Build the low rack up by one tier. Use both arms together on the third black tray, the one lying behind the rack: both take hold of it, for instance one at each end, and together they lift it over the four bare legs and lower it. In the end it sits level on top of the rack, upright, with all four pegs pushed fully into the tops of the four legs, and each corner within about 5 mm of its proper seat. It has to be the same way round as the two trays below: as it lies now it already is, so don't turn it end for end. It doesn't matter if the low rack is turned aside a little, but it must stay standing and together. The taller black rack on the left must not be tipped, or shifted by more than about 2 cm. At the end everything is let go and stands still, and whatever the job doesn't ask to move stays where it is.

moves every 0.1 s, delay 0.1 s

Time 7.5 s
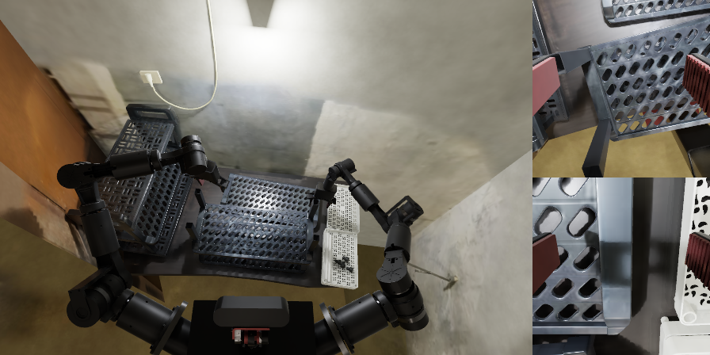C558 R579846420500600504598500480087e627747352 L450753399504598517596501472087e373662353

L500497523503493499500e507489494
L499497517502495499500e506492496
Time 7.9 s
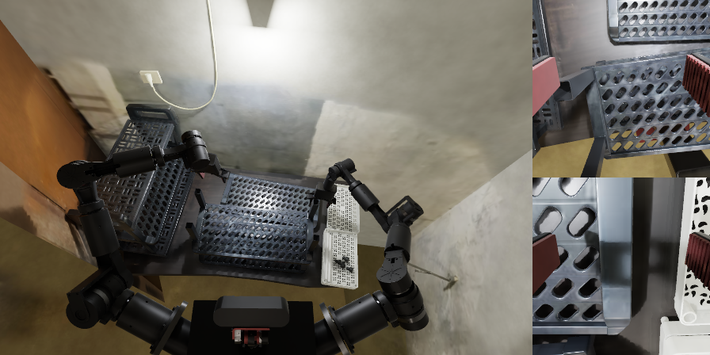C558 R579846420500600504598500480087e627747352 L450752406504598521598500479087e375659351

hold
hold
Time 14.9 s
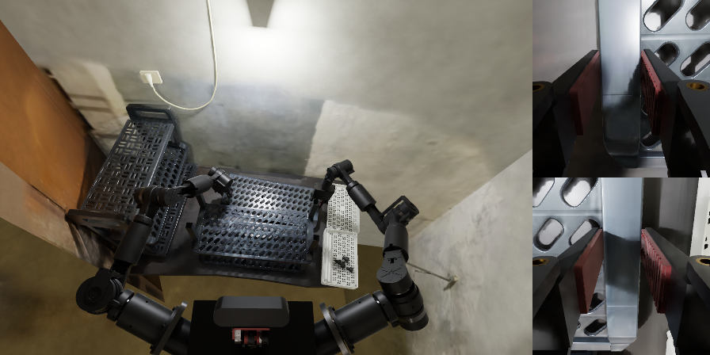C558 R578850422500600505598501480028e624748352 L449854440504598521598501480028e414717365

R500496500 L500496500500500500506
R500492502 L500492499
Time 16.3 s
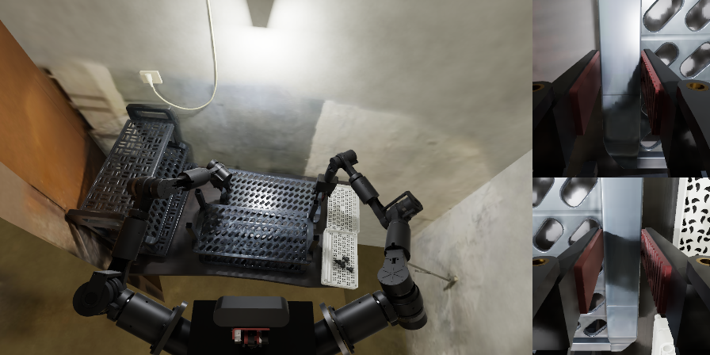C558 R579835426500600504599500483028e624741355 L450838439503598521599500483029e413701366

R500485502500500500490 L500485501
R500485501 L500484501
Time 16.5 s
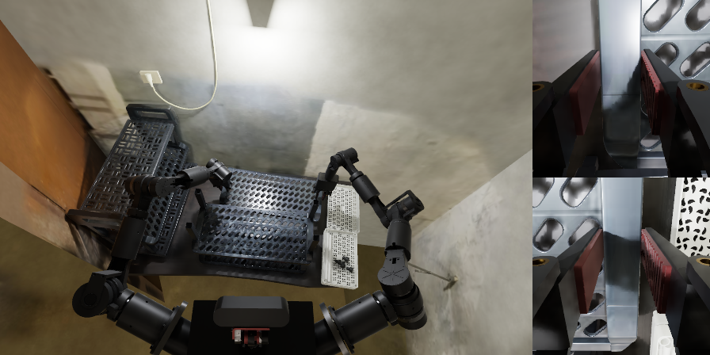C558 R579832426500600504599500484028e625740356 L450835439503598521599500484029e412699365

R501487501 L500486501
R501487501 L500486501
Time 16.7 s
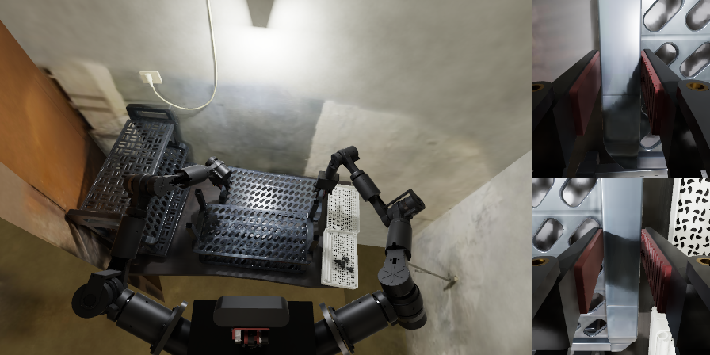C558 R579829426500600504599500484028e625739356 L450832439503598521599500484029e412697365

R500486501 L500486500
R500485501 L500485501
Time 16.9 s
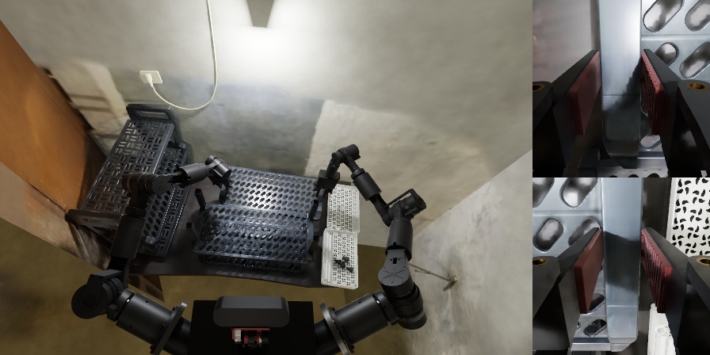C558 R579827426500600504599500484028e625738357 L450829439503598521599500484029e411694365

R500485501 L500485501
R500485501 L500485501
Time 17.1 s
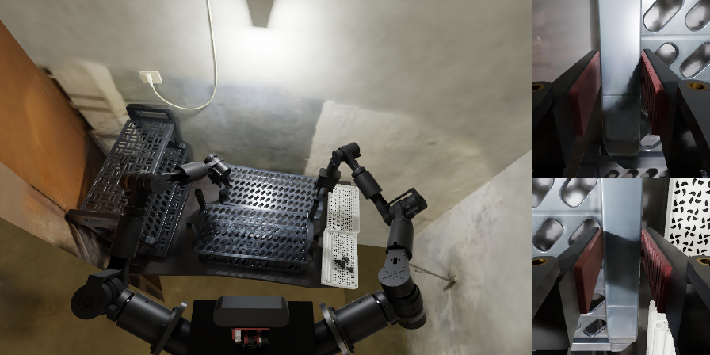C558 R579824426500600504599500484028e625737357 L450827439503598521599500484029e411692365

R500485501 L500484501
R500486501 L500486501
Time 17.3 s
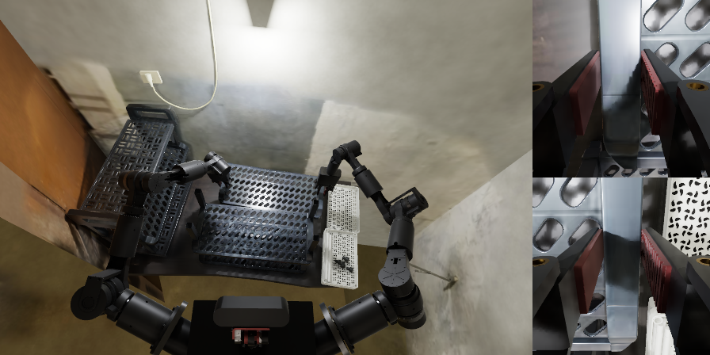C558 R579821426500600504599500484028e626735357 L450823440503598521599500484029e410690365

R500487501 L499486500
R499486501 L498486499
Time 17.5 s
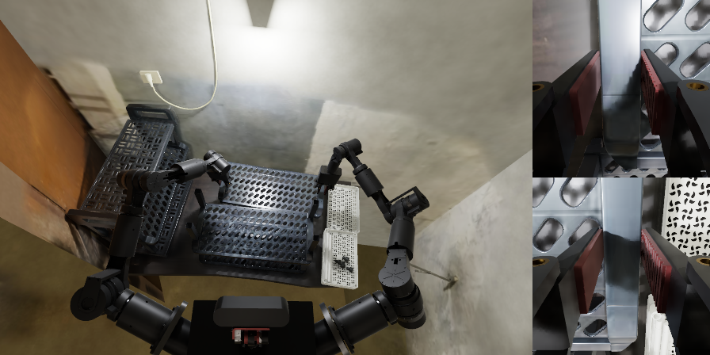C558 R579818426500600504599500484028e626734358 L450821439503598521599500484029e409688364

R498485501 L498485500500500500500
R498485501500500500490 L497485500
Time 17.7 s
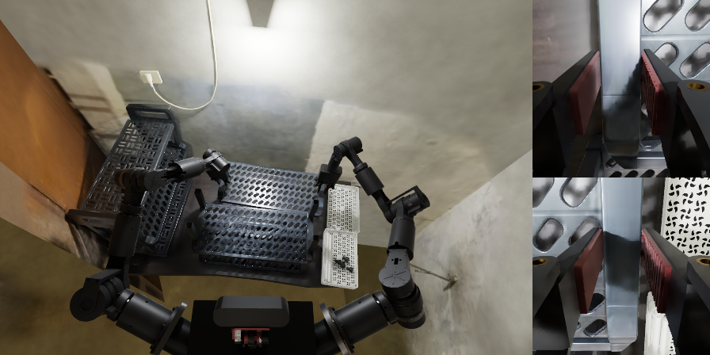C558 R579815426500600504599500484028e625733358 L449818439503598521599500484029e409686364

R498485501 L497485499
R498485501 L498485499
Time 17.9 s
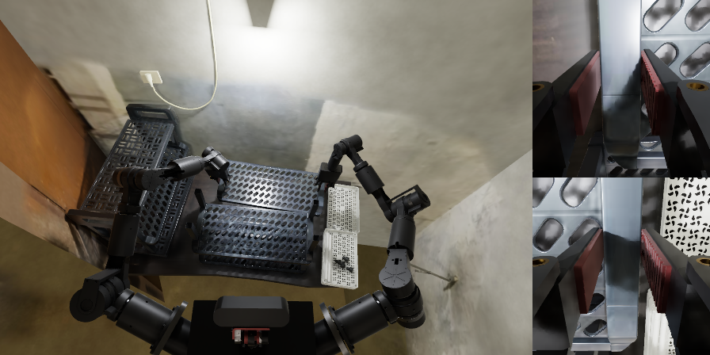C558 R578812426500600504599500484028e625732359 L449815439503598521599500484029e408684363

R498486501 L498486500
R497486501 L497486500500500500500
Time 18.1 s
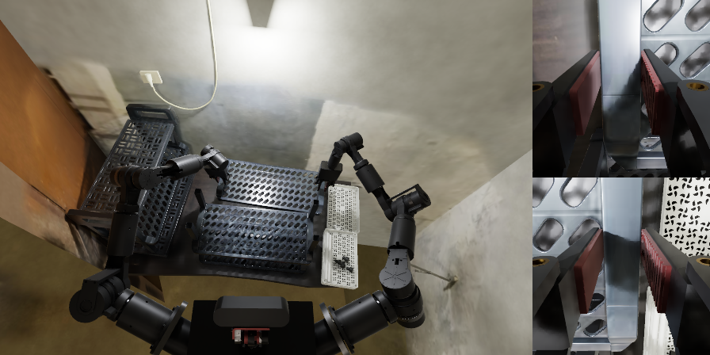C558 R578809426500600504599500484028e625730359 L448812439503598521599500484029e407682363

R496486501500499500490 L496486499
R496486501 L495486498
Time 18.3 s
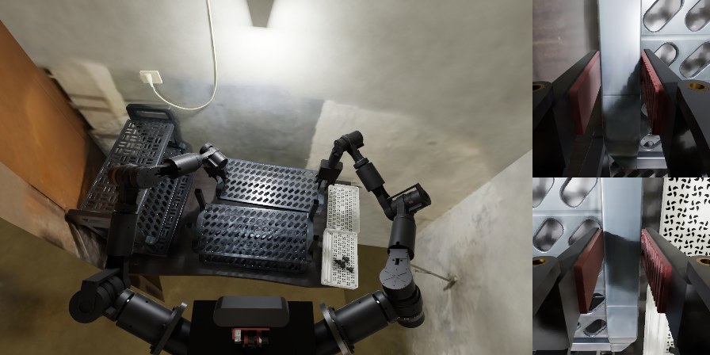C558 R577806426501600504599500485028e624729360 L447809439503598521599500485029e406680362

R496486501 L495486498500499500500
R496486501 L496485499
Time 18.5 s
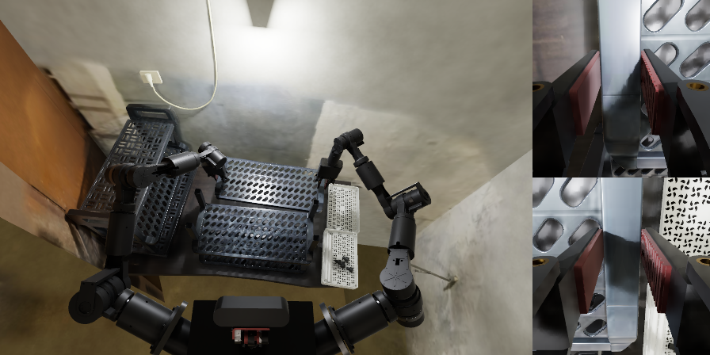C558 R576804426501600504599500485028e624728360 L447807438504598521599500485029e404677362

R495486501 L496485499
R495486501 L495486499
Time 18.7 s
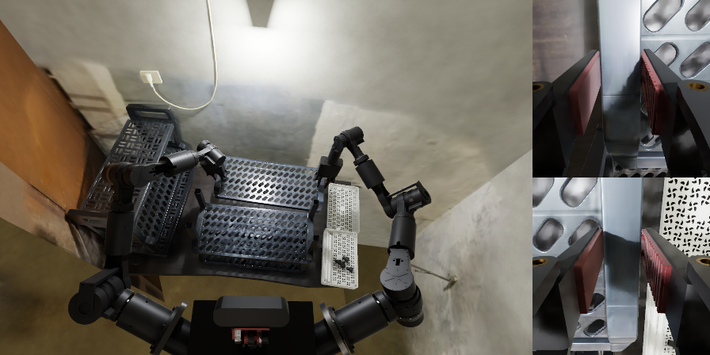C558 R575801427501600504599500485028e623726361 L446804438503598521599500485029e403675361

R497491501 L497491499
R497491501 L497491499
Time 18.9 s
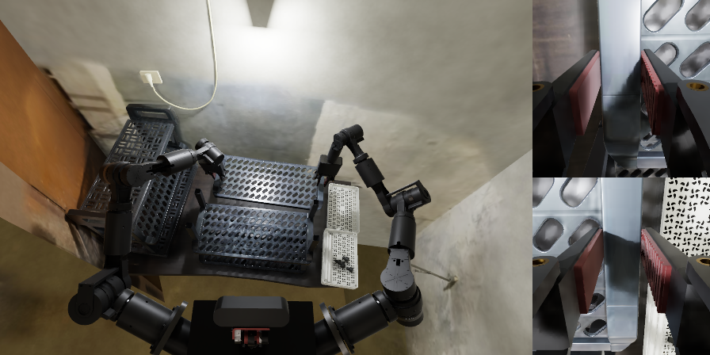C558 R575798427501600504599500486028e622725361 L445801438503598521599500486029e402674361

R496488501500499500490 L496488498500499500500
R495486502 L495486498
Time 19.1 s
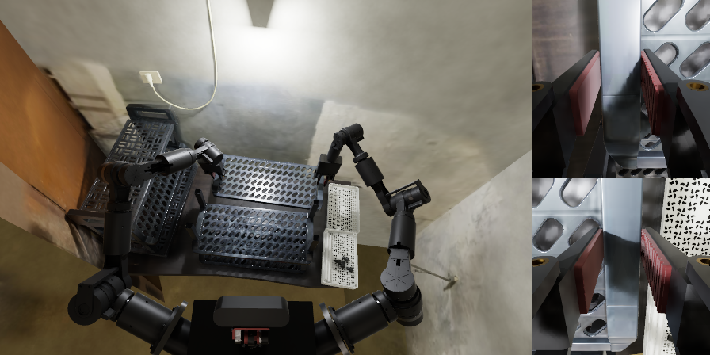C558 R574796427501600504599500486028e621724362 L444799437503598521599500486029e401672360

R495486501 L494486498
R495486501 L494486498
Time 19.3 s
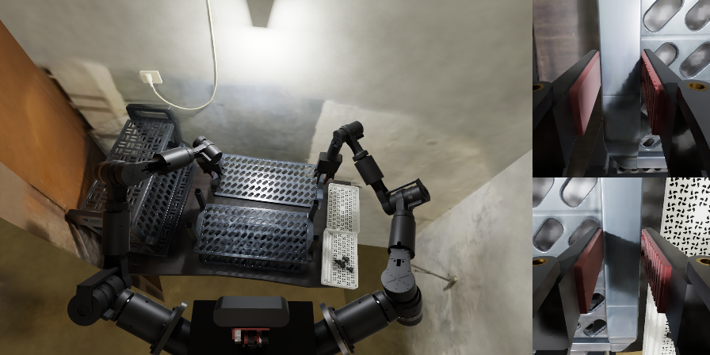C558 R573793427501600504599500487028e620723362 L443797436503598521599499487029e400670359

R495486501501499500490 L495486498
R495486501 L495486498
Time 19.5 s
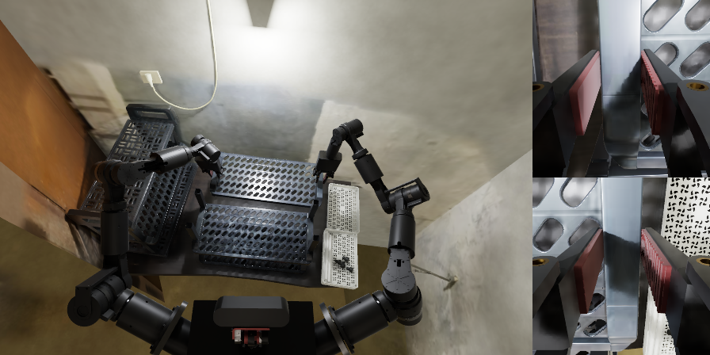C558 R572791427500600504599500487028e619722363 L442794436503598521599499487029e399668359

R496490501 L496490499500500500500
R496490501 L496490499
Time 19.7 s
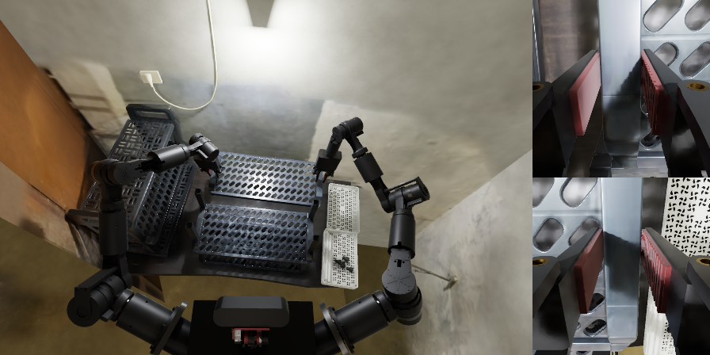C558 R571788427501600505599500487028e618721363 L441791436503598521599499487029e398667358

R496488501 L495488498500499501500
R495486501 L495486498
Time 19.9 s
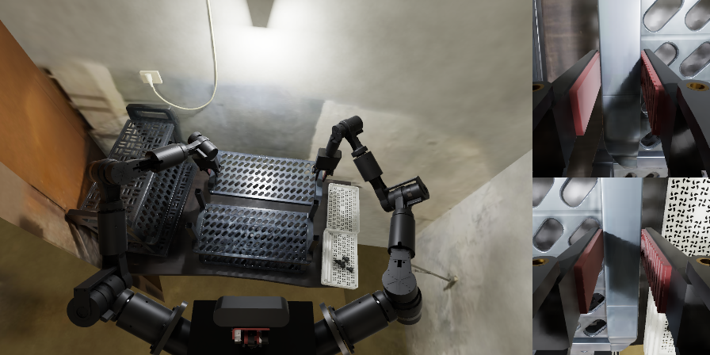C558 R570786427501600505599500488028e617719364 L440789435503598521599500488029e397665357

R495486501500499500490 L495486498
R495486501 L495486498
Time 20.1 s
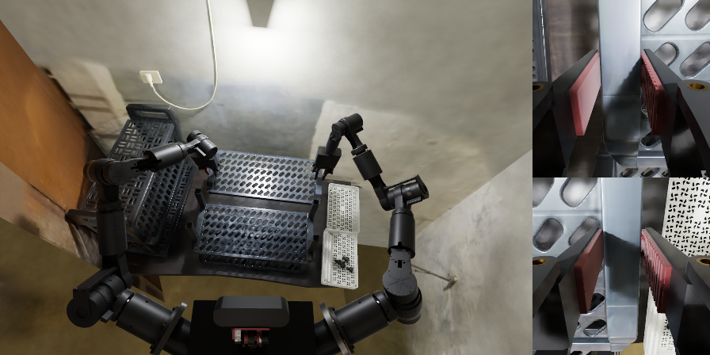C558 R569783428501600505599500488028e616718364 L439786435502598521599500488029e396664356

R495486501 L495486498
R495486501 L495486498501500500500
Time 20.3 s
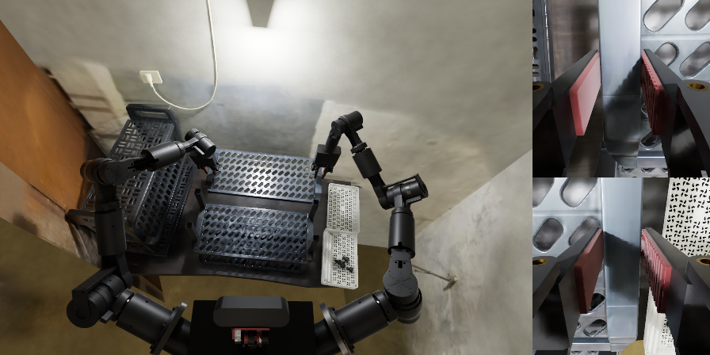C558 R568780428501600505599500489028e615716365 L438784434502598521599500489029e395662355

R496490501 L496490499
R496490500 L496490499
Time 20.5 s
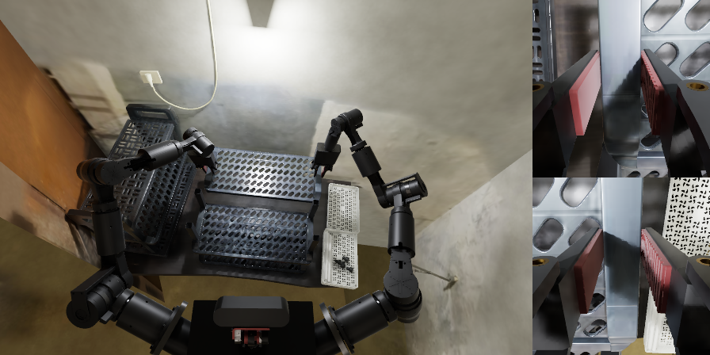C558 R568778428500600505599500489028e614715365 L438781434502598522599500489029e393660354

R496488500 L496488499
R496486501500500500490 L496486499500500500500
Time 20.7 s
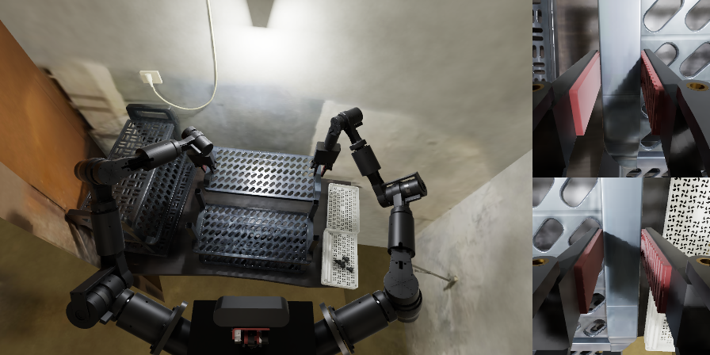C558 R567776428500600505599500489028e613714365 L437779434502598522599500489029e392659354

R496486501 L496486498
R496485501 L496486498
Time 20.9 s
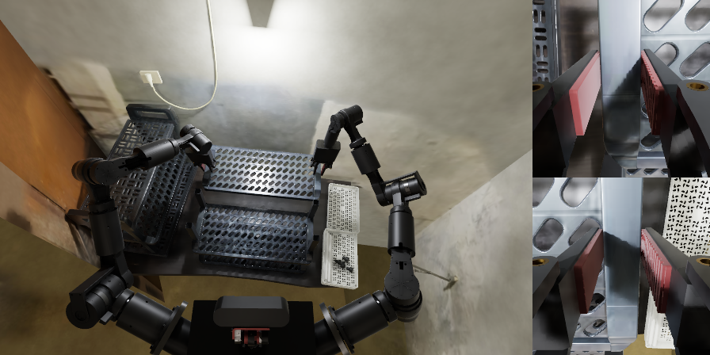C558 R566773428500600504599500490028e611712366 L436776433502598521599500490029e391658353

R496485501500500500490 L496485499
R496486500 L496486499
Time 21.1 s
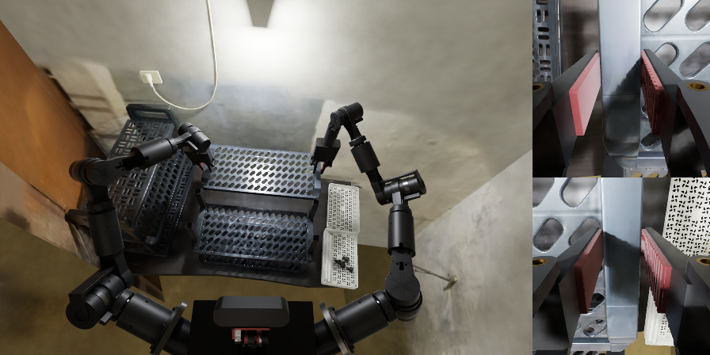C558 R565770428501600504600500490028e610710366 L435773433502598521600500490029e390657352

R497491500 L497492499
R498490501 L498491499500500500500
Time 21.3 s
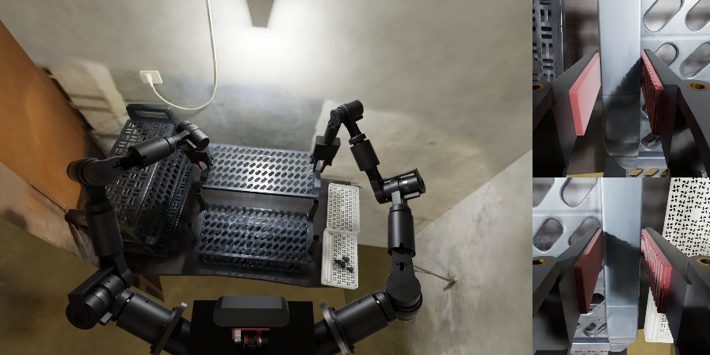C558 R565768428501600504600500490028e609709366 L435771433503598522600500490029e390656351

R499488501 L498487499
R498485501 L499485500
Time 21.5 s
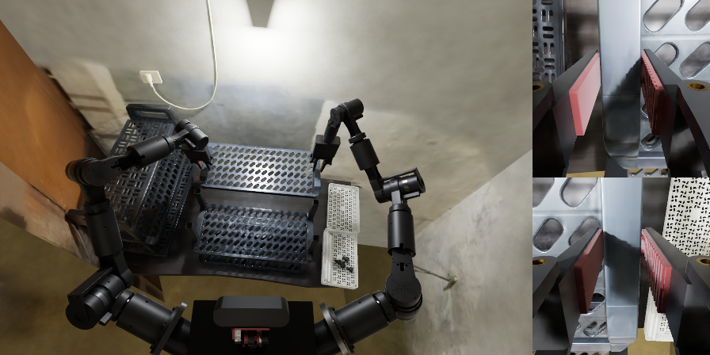C558 R564766428500600504600500491028e608707366 L434769433502598521600500491029e389655351

R498485500 L499486500
R498485500 L498486499
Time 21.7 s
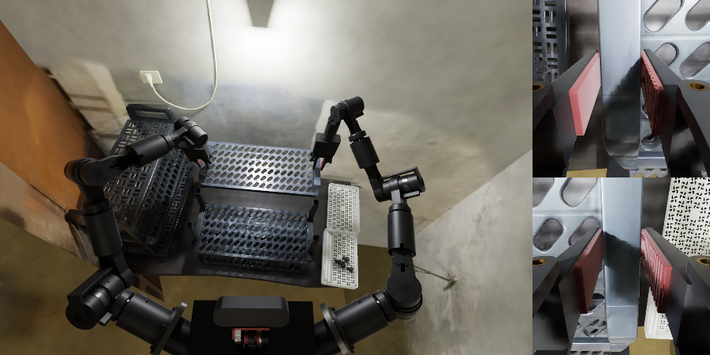C558 R564763428501600504600500491028e607705366 L434766433502598521600500491029e389654350

R498485501500500500490 L498485499
R498487501 L498486500
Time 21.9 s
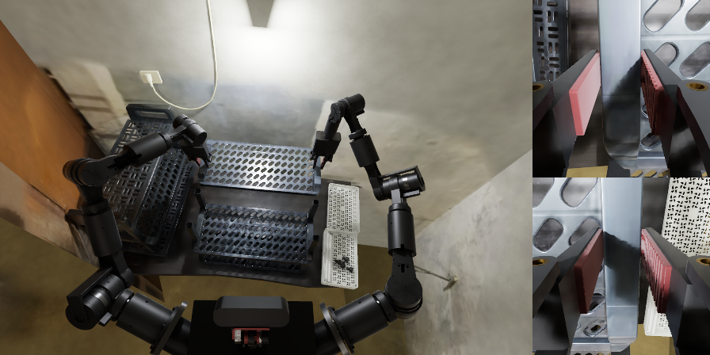C558 R563760428501600504600500491028e605703366 L434763432502598521600500491029e388653349

R499492500 L499493500
R500497500
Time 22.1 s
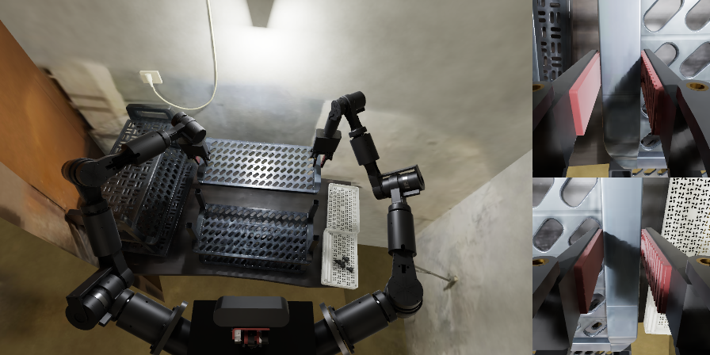C558 R563758428501600504600500491028e605702366 L433761432502598521600500491029e388653349

hold
hold
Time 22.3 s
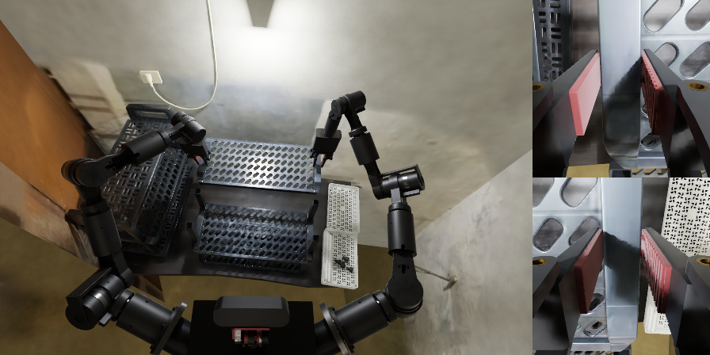C558 R563758428501600504600500491028e605702366 L433761432502598521600500491029e388653349

R500494498 L500494499
R500489496 L499488497
R499486496 L499486497
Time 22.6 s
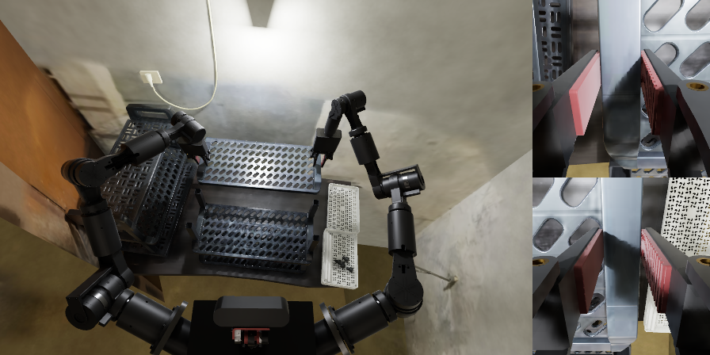C558 R563756427500600504600500491028e604701366 L433759432502598521600500491029e388652348

R499488493 L499488494
R500491491501500500490 L499490491
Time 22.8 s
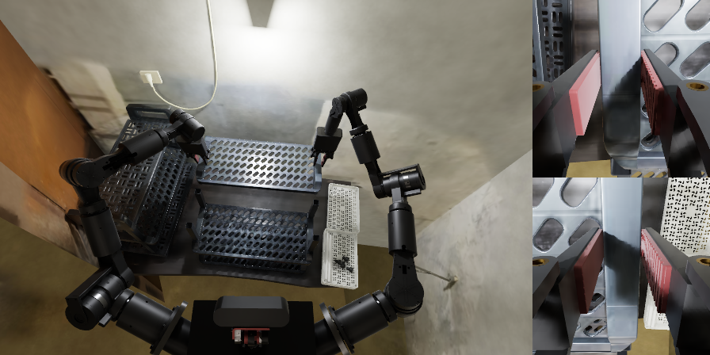C558 R563753426501600504600500491028e605700366 L433757431502598521600500491029e387651347

R500492490 L499491490
R499494489 L499494488499500500500
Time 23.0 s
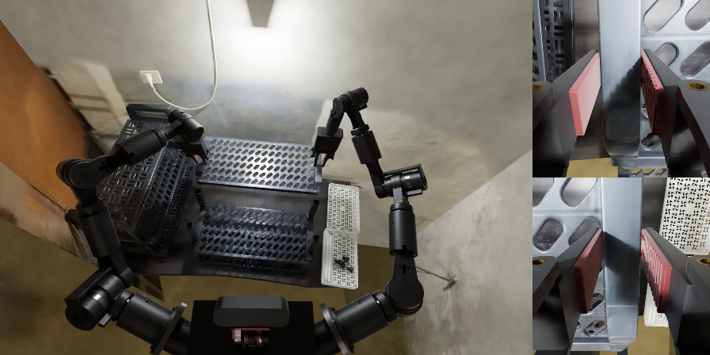C558 R563751424501600505600500490028e606700366 L433755429502598522600500490029e386649345

R499497487 L499497487498500500500
R499498486 L499498487498500500500
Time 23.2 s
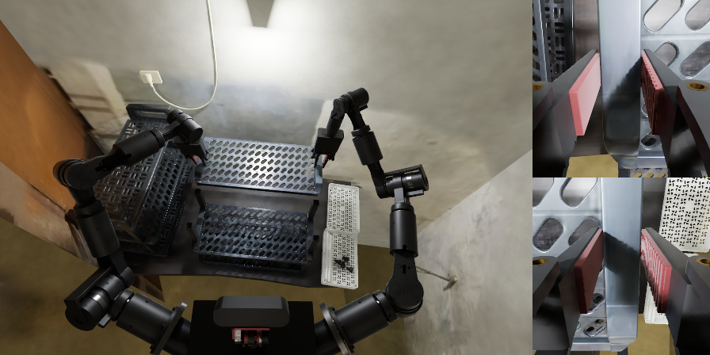C558 R562751421501600505600500490028e607701366 L433754426502598520600500490029e385649344

R499498487 L498498488498500500500
R499498488 L498498487498500501500
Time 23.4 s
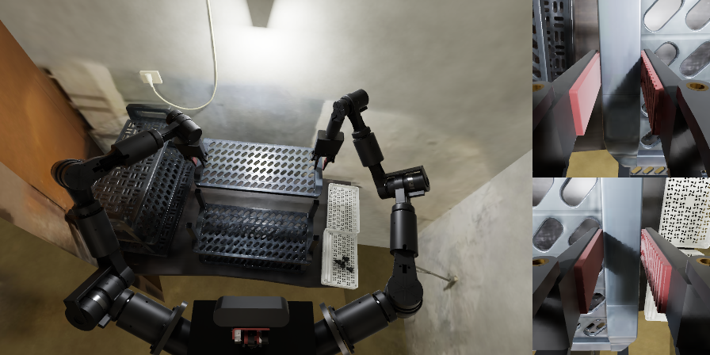C558 R562750418501600505599500490028e609702366 L432753424502598519599500490029e384648344

R499499487 L499499486498500501500
R499500486501500500490 L499500486498500500500
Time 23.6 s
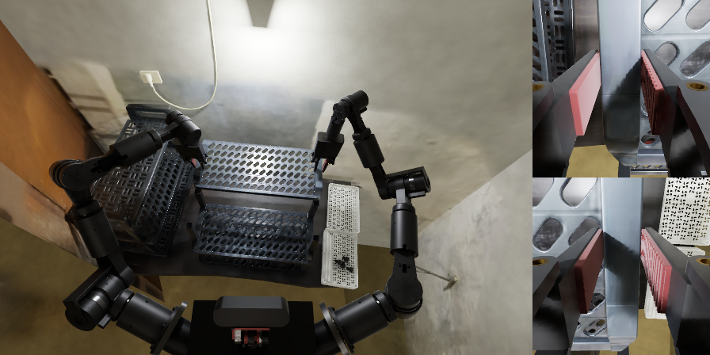C558 R562750415501600505599500490028e610703366 L432753421501598518600501490029e383647343

R499500486 L498500486498501500500
R499500486 L498500486497500500500
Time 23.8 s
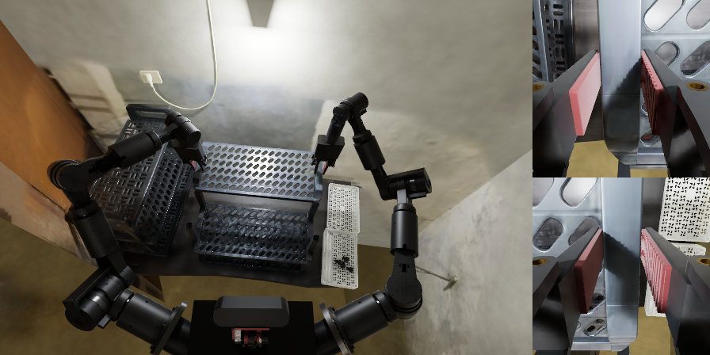C558 R561750412501600505599500490028e611704366 L432753418501599516599500490029e382646342

R499500486 L499500486
R500500492 L499500491
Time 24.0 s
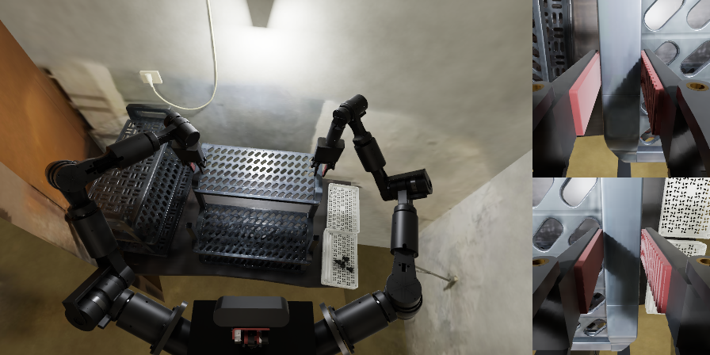C558 R561750409501600505599500490028e612705365 L431753415501599514599500490029e381646341

R500500492 L499500490498500500500
R499500488 L498500488
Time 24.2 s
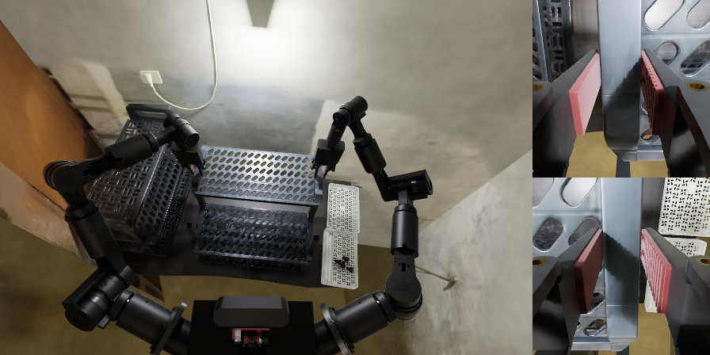C558 R561750408501600505599500490028e613706365 L431753413501599513599500490029e380646341

R499500486 L498500486498500500500
R499500486 L498500486497500501500
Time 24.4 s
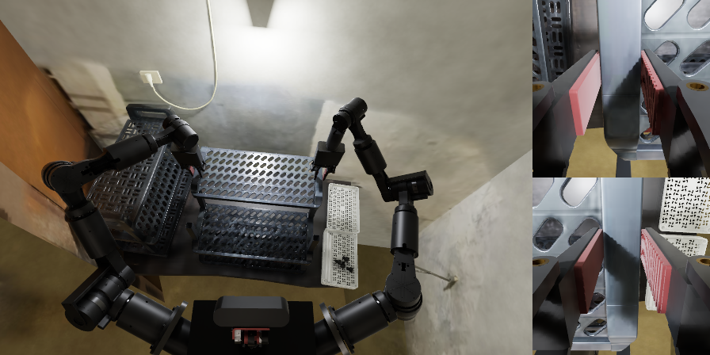C558 R561750405501600505599500490028e614706365 L431753410501599512599500490029e380645340

R499500486 L498500486
R499500486 L499500485498500500500
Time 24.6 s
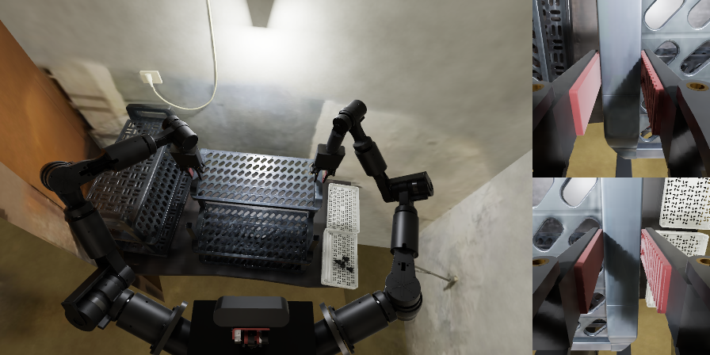C558 R560750402501600505599500490028e614707365 L431754407501600510599500490029e379645340

R499500492 L499500491
R499500492e506496499 L499500491498500500500
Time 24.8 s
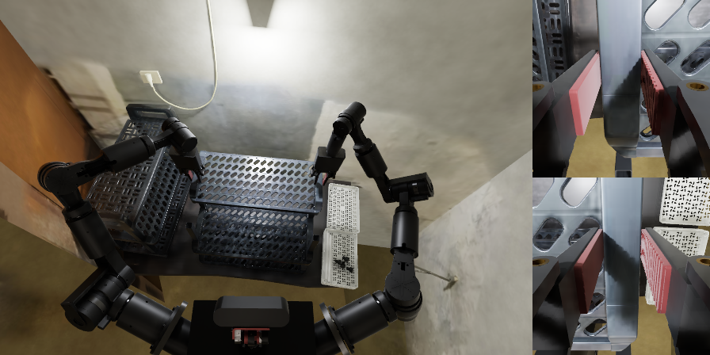C558 R560750400501600505599500490028e615708365 L430753405501600509599500490029e378644339

R499499488e508496498 L499500488
R500499486 L499500485498500500500
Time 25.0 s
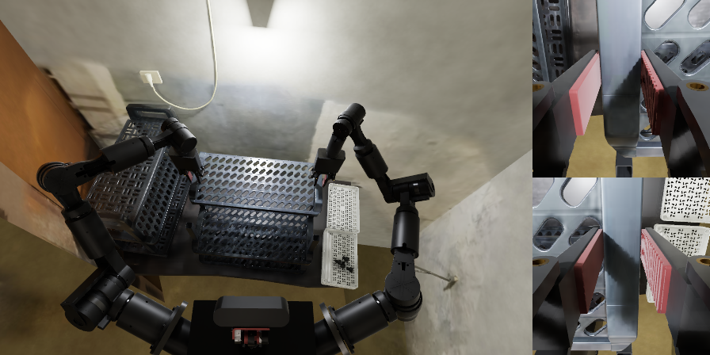C558 R560750397500600505599500490028e616707365 L430754403501600508599500490029e377644338

R499500486 L498499485497500500500
R499500486 L498500486
